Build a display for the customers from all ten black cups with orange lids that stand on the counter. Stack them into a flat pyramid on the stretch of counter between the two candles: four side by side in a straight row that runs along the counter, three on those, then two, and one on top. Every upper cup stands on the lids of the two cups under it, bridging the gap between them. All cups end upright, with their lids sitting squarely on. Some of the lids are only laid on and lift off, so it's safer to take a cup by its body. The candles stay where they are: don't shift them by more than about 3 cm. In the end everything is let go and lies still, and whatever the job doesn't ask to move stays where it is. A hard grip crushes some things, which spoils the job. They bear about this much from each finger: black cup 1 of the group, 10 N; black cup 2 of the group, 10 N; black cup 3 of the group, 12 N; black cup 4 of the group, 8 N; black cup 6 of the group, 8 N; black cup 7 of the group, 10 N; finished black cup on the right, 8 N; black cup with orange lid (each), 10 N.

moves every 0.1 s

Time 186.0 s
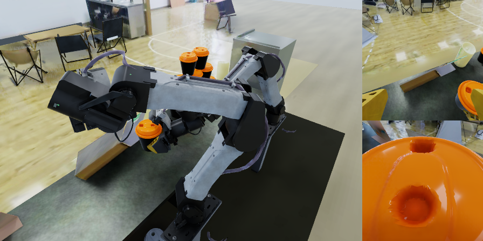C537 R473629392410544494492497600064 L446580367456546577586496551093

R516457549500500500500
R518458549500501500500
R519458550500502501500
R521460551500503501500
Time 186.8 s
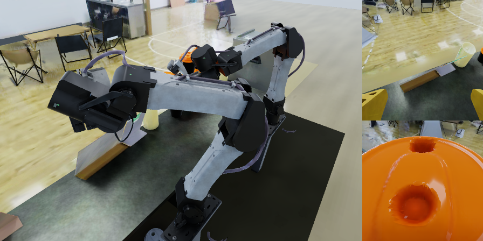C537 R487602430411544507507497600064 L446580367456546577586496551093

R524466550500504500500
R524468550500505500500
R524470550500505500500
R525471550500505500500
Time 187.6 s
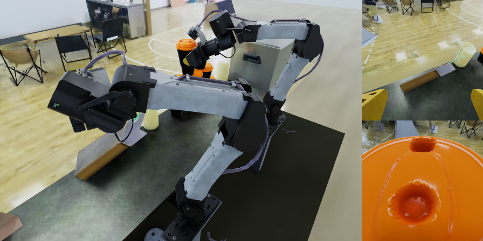C537 R506585470416548527529496596064 L446580367456546577586496551093

R523461550500504503500
R524464551501504503500
R523468551501504503500
R520476548501503503500
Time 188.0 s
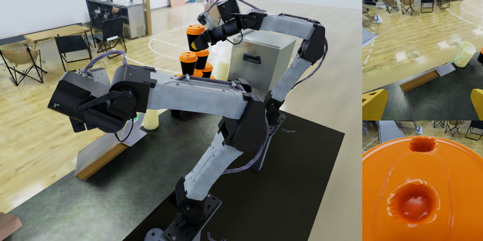C537 R514578488420547538541497591064 L446580367456546577586496551093

R517482544501502502500
R509494532501500502500
R502503523501498502500
R495508511501496502500
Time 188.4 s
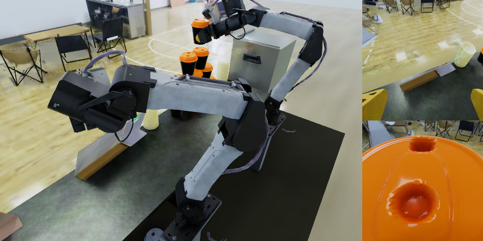C537 R519575503422545545548497587064 L446580367456546577586496551093

R493516504499495499500
R493511499499495499500
R494505498500496500500
R495503499500496500500
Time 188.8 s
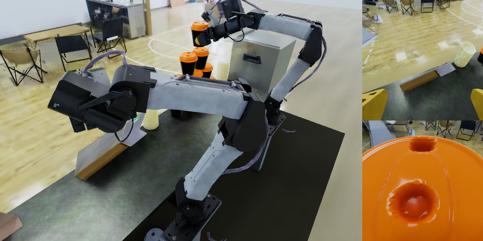C537 R519579505422545543547497588064 L446580367456546577586496551093

R496503499500496499500
R496502499500497500500
R496502499500497500500
R496502499500497500500
R496501499500497500500
R496501499500497500500
R496501499500497500500
R496501499500497500500
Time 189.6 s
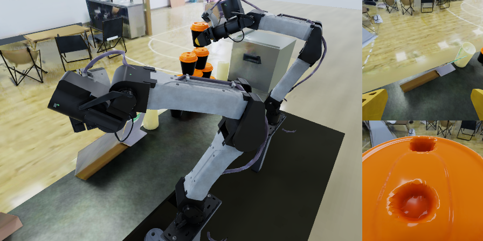C537 R519579505422546543547497588064 L446580367456546577586496551093

R496501499500497500500
R496501499
R496502500
R497502500
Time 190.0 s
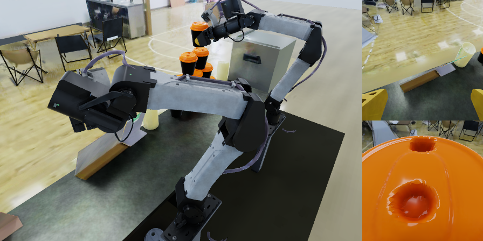C537 R518579504421545541545497589064 L446580367456546577586496551093

R498502501
R498502501
R498503501
R498503501
R498503501
R498503501
R498503501
R498503501
R498502501
hold
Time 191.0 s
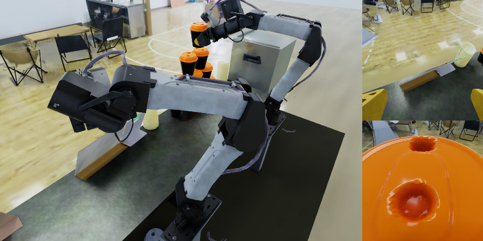C537 R518579504421546541545497589064 L446580367456546577586496551093

hold
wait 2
R499500501
R498500501
R494502503
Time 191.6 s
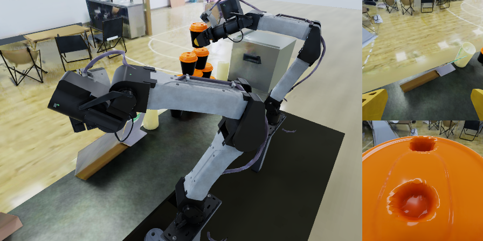C537 R517580504421546541545497589064 L446580367456546577586496551093

R491505505
R491509505
R493510504
R495512502
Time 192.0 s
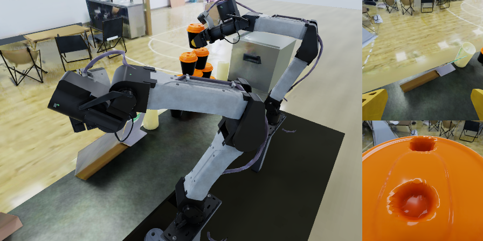C537 R515581506421545541545497589064 L446580367456546577586496551093

R496511501
R498511501
R499511500
R499512500
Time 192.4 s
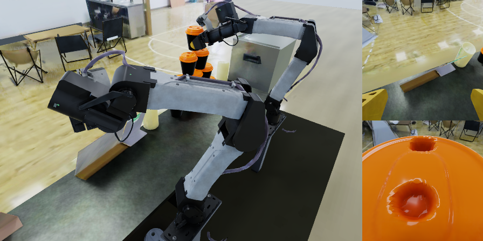C537 R513584507421545541545497589064 L446580367456546577586496551093

R500510500
R500507499
R500506499
R501505499
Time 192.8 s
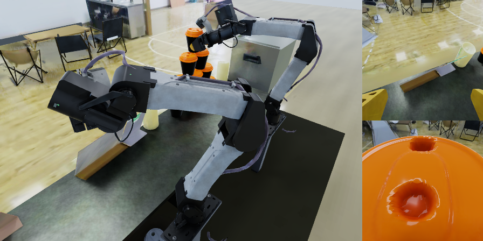C537 R513586507421545541545497589064 L446580367456546577586496551093

R501504499
R501502499
hold
hold
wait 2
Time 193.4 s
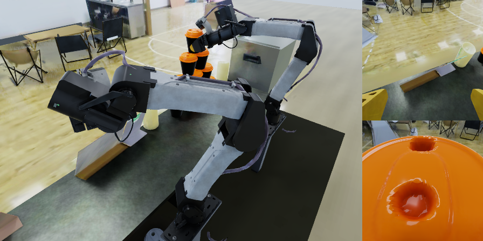C537 R513587507421546541545497589064 L446580367456546577586496551093

hold
hold
hold
R501499499500500500530
R501499499500500500530
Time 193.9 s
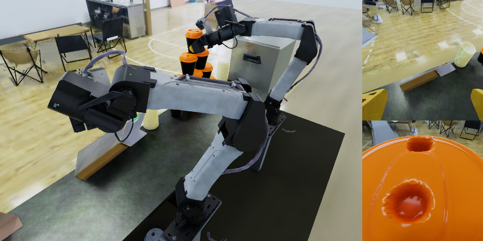C537 R513587507421546541545497589085 L446580367456546577586496551093

R501499499500500500515
hold
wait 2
R504496498
R507494497
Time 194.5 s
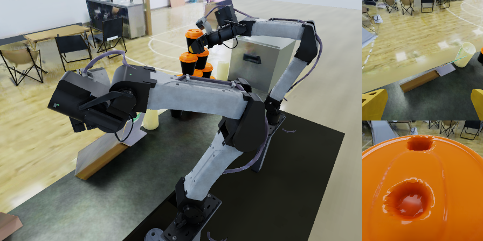C537 R514587506421546541545497589093 L446580367456546577586496551093

R514486493
R519479490
R524469488
R526460487502500503500
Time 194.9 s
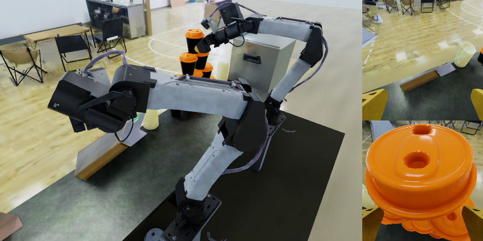C537 R520586503423550540545497589093 L446580367456546577586496551093

R530451486503500505500
R533449484503500505500
R532455486503500505500
R528461488503500505500
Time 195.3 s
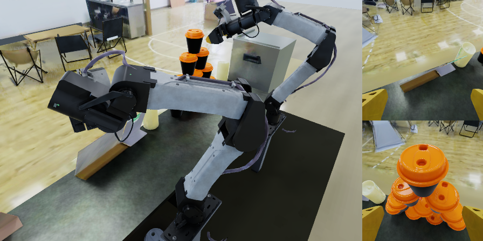C537 R533573497422548541545497589093 L446580367456546577586496551093

R519472492502500503500
R512479494
R505485498
R502489500
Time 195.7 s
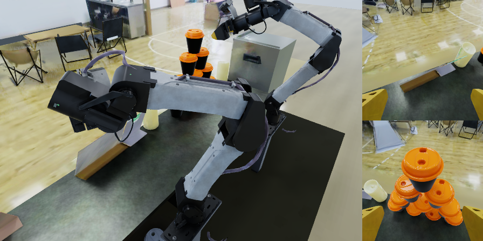C537 R537569495422547541545497589093 L446580367456546577586496551093

R501489500
R501490501
R501490501
R501489500
R501489500
R501489500
R501489500
R500489500
R500489500
R501489500
R501489500
R500490500
R500489500
R500490500
R500489500
R500490500
R500489500
R500490500
R500490501
R500490500
R500490500
R500490500
R500490500
R500490500
R500492500
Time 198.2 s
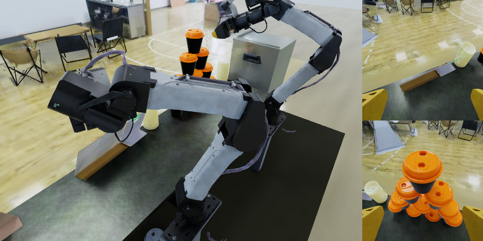C537 R537567495421546541545497589093 L446580367456546577586496551093

R500496501
hold
hold
hold
hold
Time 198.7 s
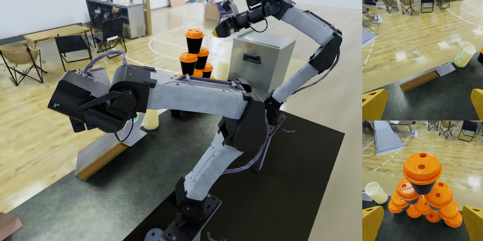C537 R537566495421545541545497589093 L446580367456546577586496551093

hold
hold
hold
hold
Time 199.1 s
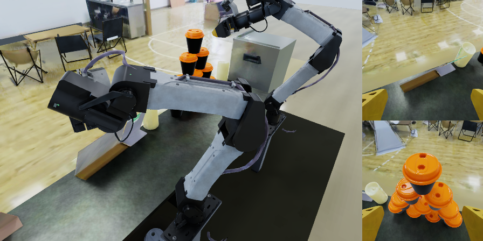C537 R537566495421545541545497589093 L446580367456546577586496551093

done
